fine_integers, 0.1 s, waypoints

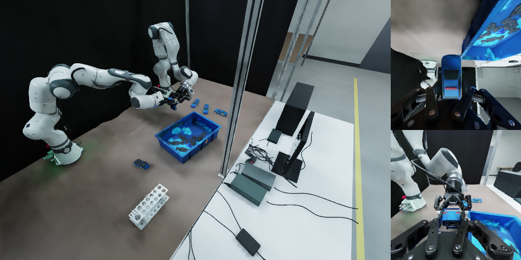R 390 183 292, -1 91 -42, 100 1 -1, 49. L 389 193 257, 1 -94 -33, 100 1 1, 70. Camera 1220 -664 1020, -43 61 -67, 82 58 0
38961,18252,29172,-15155,-15183,-9584,4918,38903,19274,25652,14522,14543,-10208,6984

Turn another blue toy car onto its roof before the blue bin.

39066,18125,29433,-15104,-15241,-9592,914,38877,19357,25485,14516,14652,-10205,7019
